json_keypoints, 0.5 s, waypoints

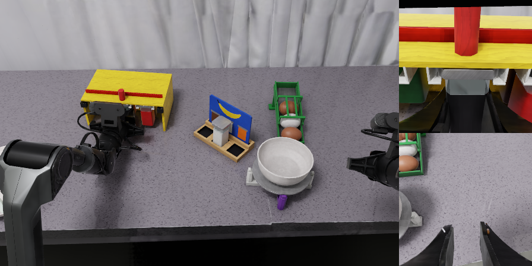R 232 -351 186, 73 -14 -66, -18 -98 0, 23. L 544 203 43, 98 -13 -15, -13 -99 0, 32. Camera -251 0 726, 72 0 -69, 0 -100 0
{"right": {"points": [143.4, -334.0, 265.3, 235.5, -329.2, 185.5, 227.6, -371.8, 185.6]}, "left": {"points": [426.0, 218.4, 61.1, 540.3, 177.5, 42.7, 546.9, 229.2, 42.8]}}

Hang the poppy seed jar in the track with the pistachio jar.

{"right": {"points": [143.8, -333.7, 265.4, 235.9, -328.7, 185.6, 227.9, -371.8, 185.7]}, "left": {"points": [395.1, 220.6, 59.6, 511.6, 196.5, 40.6, 513.9, 216.4, 40.5]}}
